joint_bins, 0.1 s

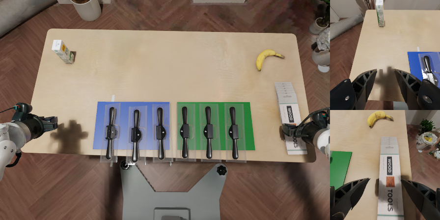R joints -12 -17 -14 -79 93 35 -5, 501 -444 69, 49 1 -87, 8 -100 3, 79. L joints 10 -2 6 -96 -101 43 15, 450 470 140, 50 3 -86, 6 -100 0, 42. Camera 293 32 854, 29 3 -96, 7 -100 -1

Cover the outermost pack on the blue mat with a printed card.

128 127 128 130 127 128 130 254 128 128 128 128 128 128 128 136
